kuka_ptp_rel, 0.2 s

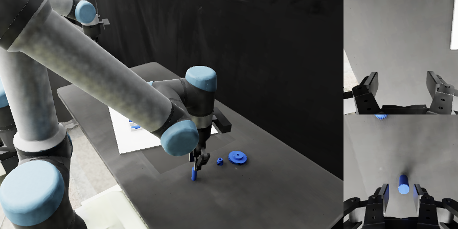R joints -202 -86 132 -136 -90 -4, 422 -276 77, 0 0 -100, -31 -95 0, 32. L joints -172 -89 118 -120 -90 27, 430 446 169, 1 0 -100, -31 -95 0, 60. Camera 19 -702 660, 49 66 -57, 81 -59 0

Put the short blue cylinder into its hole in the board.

R: PTP_REL {A1 0.11, A2 0.07, A3 -0.12, A4 0.05, A5 0.01, A6 0.10}
R: GRIP(31.7)
L: GRIP(59.7)
